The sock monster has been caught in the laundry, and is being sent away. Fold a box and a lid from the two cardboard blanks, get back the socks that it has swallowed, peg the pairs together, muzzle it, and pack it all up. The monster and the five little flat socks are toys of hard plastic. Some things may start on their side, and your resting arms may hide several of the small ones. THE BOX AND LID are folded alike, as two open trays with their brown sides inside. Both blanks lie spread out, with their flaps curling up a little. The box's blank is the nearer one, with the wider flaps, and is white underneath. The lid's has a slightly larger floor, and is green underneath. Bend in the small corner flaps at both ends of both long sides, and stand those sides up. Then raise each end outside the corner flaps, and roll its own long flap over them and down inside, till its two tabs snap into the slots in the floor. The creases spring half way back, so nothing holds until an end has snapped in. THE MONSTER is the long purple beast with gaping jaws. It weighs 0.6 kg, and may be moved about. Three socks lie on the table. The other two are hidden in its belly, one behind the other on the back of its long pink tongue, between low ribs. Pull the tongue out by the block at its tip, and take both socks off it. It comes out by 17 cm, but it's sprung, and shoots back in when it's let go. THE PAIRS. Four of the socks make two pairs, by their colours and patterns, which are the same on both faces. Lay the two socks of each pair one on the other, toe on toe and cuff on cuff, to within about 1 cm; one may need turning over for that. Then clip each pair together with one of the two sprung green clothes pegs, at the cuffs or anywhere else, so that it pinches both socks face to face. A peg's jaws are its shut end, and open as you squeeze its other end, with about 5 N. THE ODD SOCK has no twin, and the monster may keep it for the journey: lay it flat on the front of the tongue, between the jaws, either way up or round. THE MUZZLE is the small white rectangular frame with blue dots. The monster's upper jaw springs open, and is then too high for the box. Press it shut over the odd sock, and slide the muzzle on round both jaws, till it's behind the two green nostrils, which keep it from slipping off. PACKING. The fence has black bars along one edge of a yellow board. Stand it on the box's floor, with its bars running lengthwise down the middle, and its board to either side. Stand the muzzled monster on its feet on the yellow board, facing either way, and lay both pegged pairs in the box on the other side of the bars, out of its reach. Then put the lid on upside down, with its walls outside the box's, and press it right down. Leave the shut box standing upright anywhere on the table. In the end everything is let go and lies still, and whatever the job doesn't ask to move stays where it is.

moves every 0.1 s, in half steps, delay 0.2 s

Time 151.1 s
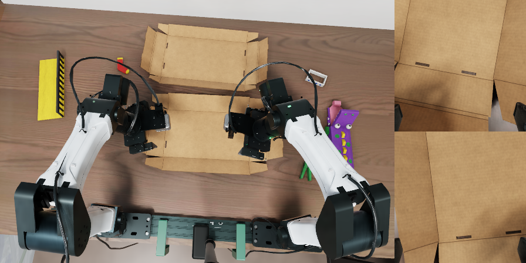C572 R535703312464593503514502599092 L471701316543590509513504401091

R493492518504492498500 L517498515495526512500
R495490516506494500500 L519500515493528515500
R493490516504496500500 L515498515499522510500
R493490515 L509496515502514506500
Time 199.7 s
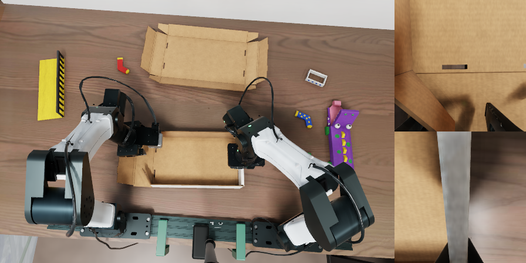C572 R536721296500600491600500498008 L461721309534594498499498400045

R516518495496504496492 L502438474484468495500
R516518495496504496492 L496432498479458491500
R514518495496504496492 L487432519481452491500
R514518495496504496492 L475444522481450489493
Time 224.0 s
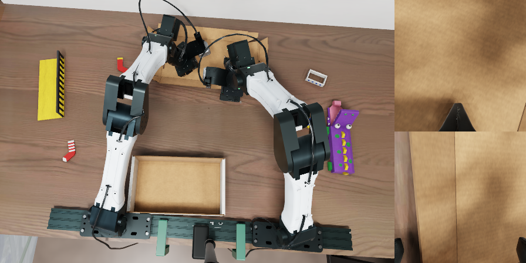C572 R527722369481589541510460591090 L503727386558579518532497405000

L493576484488498505500
L493582482486498505500
L491586479484498507500
L490590477484498507500
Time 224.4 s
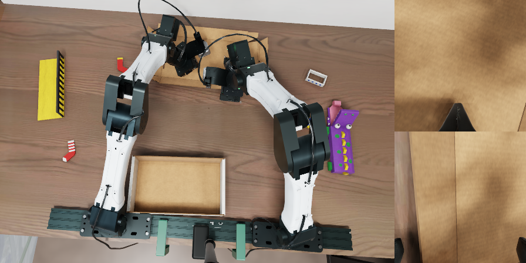C572 R527722369481589541510460591090 L503727386559578518532497405000

L489590479485498509500
L489590479485498509500
L489590479485498509500
L487590479485498509500
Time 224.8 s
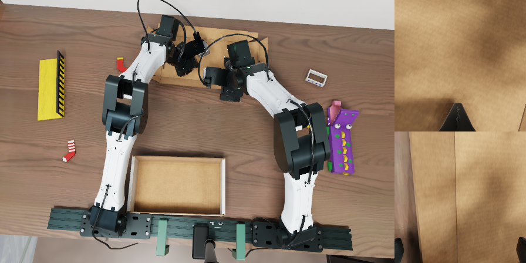C572 R527722369481589541510460591090 L503727386560578517532497405000

L487590479485498509500
L487590479485496511500
L487590479485496511500
L487590479485496511500
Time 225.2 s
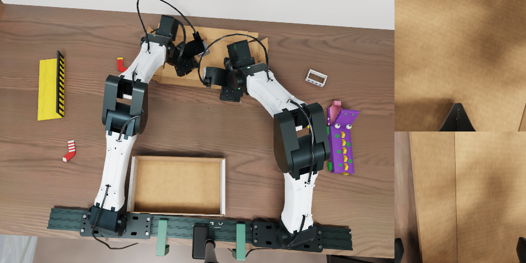C572 R527722369481589541510460591090 L503727386561577517531496405000

R500502504502500500486 L487590479485496511500
R501504510502500500486 L487590479485496511500
R501506510502500500478 L487590479485496511500
R499508512502500500484 L487590479485496511500
R497510510500500500477 L487590479485496511500
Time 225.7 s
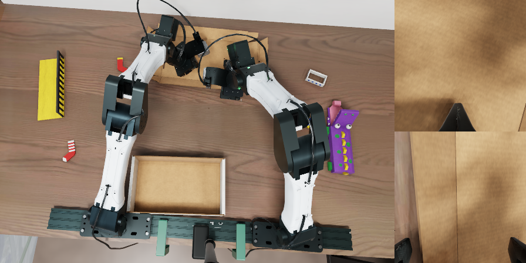C572 R527722369481589541510460591073 L503727386561577517531496405000

R497512510500500500484 L487590479485496511500
R497512508500500500477 L487590479485496511500
R497506510502500500484 L486590477483496511500
R497506508500500500477 L486590475483496511500
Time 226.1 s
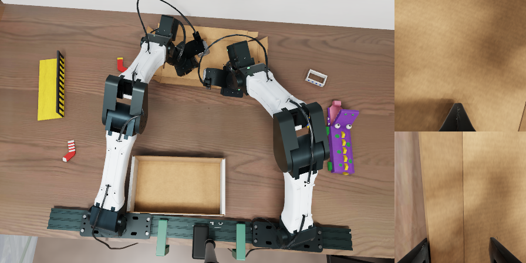C572 R527723368481590539510462592042 L503727387561577518532497405000

R497506508498500500484 L486590475483496511500
R497508508498502500478 L486590475483496511500
R497506508498502500484 L486590473483496511500
R499506510500502500491 L486590473481498511500
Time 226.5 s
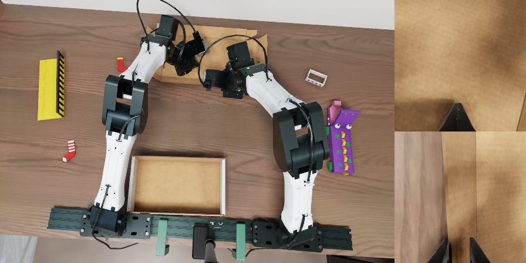C572 R527724367481591537509464593013 L503727387561577519532498405000

R500520498494504502495 L486590471481498511500
R500522496492504503500 L488588475483498511500
R498522494492504503500 L488588475483496511500
R498522496494504502500 L488588475483496511500
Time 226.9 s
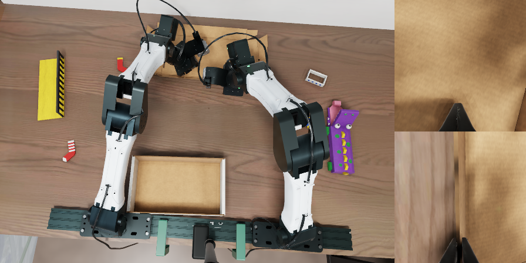C572 R527722369481590539509461592004 L503727387561577518532498405000

R498522496494504502497 L486588475483496511500
R498522494492504503497 L486590473483496511500
R498522494492504503497 L488590473483498511500
R498518498486502503497 L486590471481498511500
R498514500478502503497 L486590473481496511500
R496512502476502504497 L489558479487498511500
R496510504478500505498 L491530483489498509500
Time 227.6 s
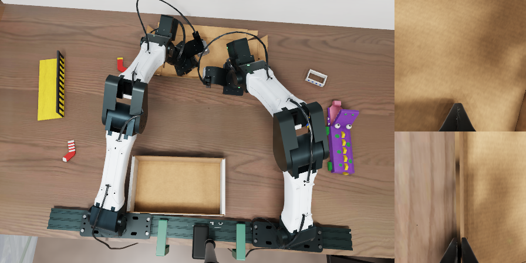C572 R527721369481591538509463593003 L503727387561577518531497405000

R496510504480500505498 L493500488491498509500
R496510504486498505498 L493500492493498509500
R497510510488498505498 L498472506500498504500
R499508512488498505498 L505442516508498501500
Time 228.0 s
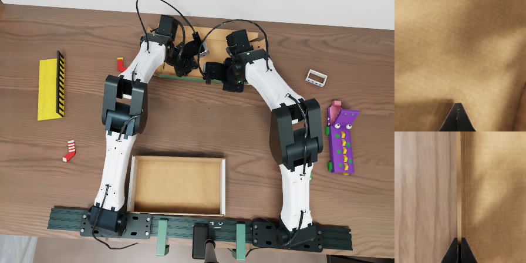C572 R527721369481594527510475596003 L503727385560578515531493405000

R499504514486498505498 L510414523512498497500
R499504514492498505498 L512416527514500495500
R500502500492498505498 L515396515516504495515
R503500480486498505498 L516386497514510497515
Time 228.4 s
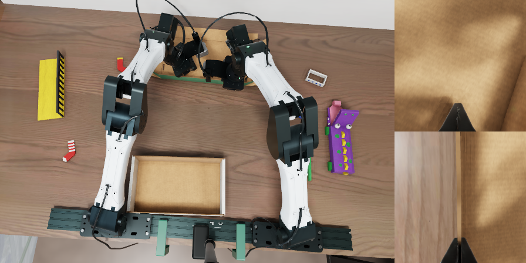C572 R527721369480596519510483598003 L501725384557581512533491406000

R504498476486496505498 L516382493514512497511
R505496462490496505498 L517382481516518501532
R508496443492496505498 L517396459514524505532
R509496429490496503498 L517414449511526507516
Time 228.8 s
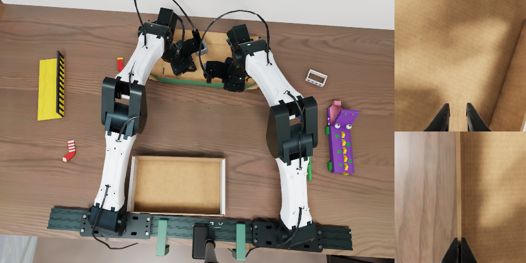C572 R527721365479597513510489599003 L500719380555583506530487406023

R509496423492496503498 L514432439507528510532
R509496421 L507446429501528512532
R509496419 L505454431501526512516
R508496417496496500498 L509454449505522508510
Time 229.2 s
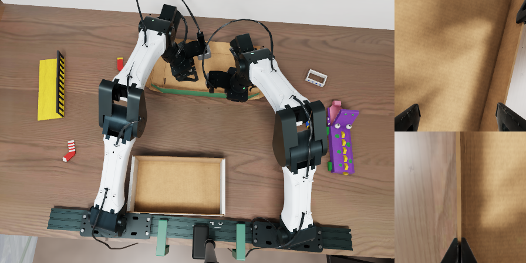C572 R529721354478597509509493599003 L500711369550586497520485403070

R504496416496496500498 L509452461508518505510
R503494422496496500498 L508454471508514503505
R501494420 L509458477508512501500
R503494420498496500498 L511460483508510499500
